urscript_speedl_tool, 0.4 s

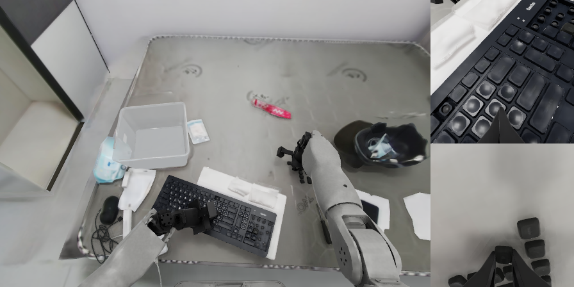R 373 885 465, 1 100 -1, 35 1 94, 16. L 5 760 217, 80 54 27, 24 14 -96, 0. Base. Camera 900, 0 83 56, 100 0 0

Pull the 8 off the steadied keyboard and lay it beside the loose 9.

speedl(in_tool([0.001, 0.002, 0.004, 0.01, 0.02, 0.00]), a=5) # right
rq_move(168) # right
speedl(in_tool([0.000, -0.001, 0.000, 0.00, 0.00, 0.00]), a=5) # left
rq_move(255) # left
set_base([0.000, 0.000, 0.000])
